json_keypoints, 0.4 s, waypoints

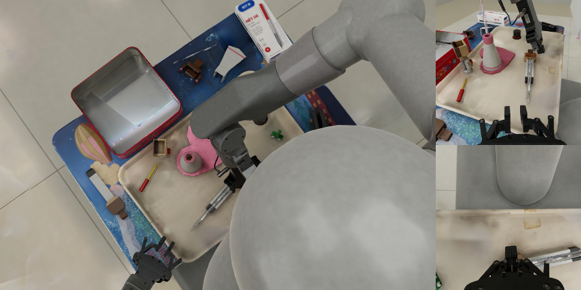R 153 -44 36, -42 -2 -91, -6 100 1, 0. L 149 181 64, 38 -86 -34, -92 -40 0, 15. Camera 107 74 1241, 13 -9 -99, -59 -81 0
{"right": {"points": [202.7, -42.0, 144.9, 153.4, -54.3, 35.8, 152.2, -34.3, 35.9]}, "left": {"points": [103.3, 284.3, 104.4, 132.9, 174.0, 63.7, 164.6, 187.9, 63.8]}}

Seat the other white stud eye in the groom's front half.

{"right": {"points": [202.0, -42.1, 138.8, 152.5, -54.8, 29.8, 151.3, -34.8, 29.9]}, "left": {"points": [103.1, 284.5, 104.2, 133.1, 174.4, 63.6, 164.2, 188.1, 63.7]}}
